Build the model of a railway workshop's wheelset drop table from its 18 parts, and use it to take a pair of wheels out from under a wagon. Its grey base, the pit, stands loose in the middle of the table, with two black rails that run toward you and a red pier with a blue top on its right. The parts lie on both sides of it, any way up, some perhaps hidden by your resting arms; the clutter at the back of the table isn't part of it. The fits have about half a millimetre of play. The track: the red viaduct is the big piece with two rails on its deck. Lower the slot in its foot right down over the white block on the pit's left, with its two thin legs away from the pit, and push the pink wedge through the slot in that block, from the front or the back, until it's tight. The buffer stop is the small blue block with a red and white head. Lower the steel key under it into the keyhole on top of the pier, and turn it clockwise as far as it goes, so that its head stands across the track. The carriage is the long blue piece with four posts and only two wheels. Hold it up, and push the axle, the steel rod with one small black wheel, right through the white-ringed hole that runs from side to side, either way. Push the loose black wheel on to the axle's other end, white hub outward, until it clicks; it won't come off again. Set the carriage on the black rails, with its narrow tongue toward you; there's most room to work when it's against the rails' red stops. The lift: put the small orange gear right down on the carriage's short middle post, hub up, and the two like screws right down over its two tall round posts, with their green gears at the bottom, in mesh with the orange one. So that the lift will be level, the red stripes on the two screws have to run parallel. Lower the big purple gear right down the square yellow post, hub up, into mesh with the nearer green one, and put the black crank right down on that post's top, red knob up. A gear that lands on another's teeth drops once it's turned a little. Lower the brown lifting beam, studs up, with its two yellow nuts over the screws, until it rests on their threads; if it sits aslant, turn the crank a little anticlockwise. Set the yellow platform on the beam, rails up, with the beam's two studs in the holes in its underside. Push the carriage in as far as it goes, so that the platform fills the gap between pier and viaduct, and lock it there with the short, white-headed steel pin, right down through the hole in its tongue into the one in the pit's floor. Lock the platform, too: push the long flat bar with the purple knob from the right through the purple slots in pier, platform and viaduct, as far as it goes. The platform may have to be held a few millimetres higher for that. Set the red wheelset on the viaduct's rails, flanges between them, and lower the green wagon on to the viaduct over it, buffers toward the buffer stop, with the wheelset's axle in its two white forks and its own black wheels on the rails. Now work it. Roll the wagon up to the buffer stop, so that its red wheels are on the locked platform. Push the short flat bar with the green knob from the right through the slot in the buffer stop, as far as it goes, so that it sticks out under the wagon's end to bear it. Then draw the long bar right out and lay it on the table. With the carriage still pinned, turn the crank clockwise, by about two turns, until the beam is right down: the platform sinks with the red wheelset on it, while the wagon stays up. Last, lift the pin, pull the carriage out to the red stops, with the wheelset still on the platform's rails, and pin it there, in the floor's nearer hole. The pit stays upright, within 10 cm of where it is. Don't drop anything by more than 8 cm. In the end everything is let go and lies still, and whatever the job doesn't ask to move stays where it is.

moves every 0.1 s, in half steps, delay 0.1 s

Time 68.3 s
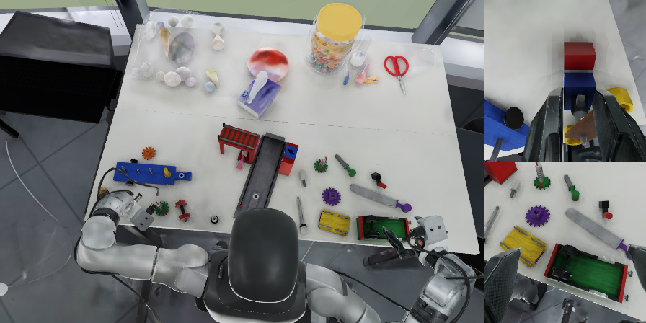C566 R605703295476562575596501529086e585685229 L415743312480597517441502419020e432666274

L500484498500500500489
L502468500500500500489
L504450502
L509442505
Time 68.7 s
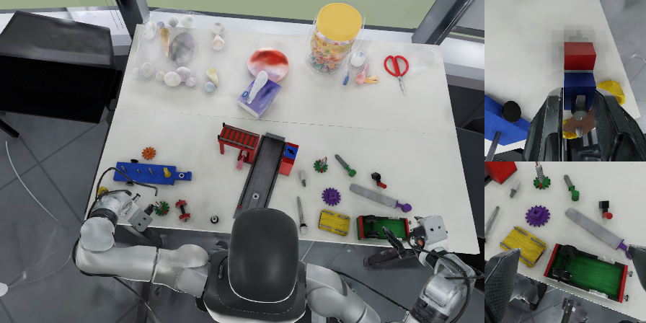C566 R605703295476562575596501529086e585685229 L415740311479596516441501419020e432664273

L508460503
L511482505
L509494505
L505494506
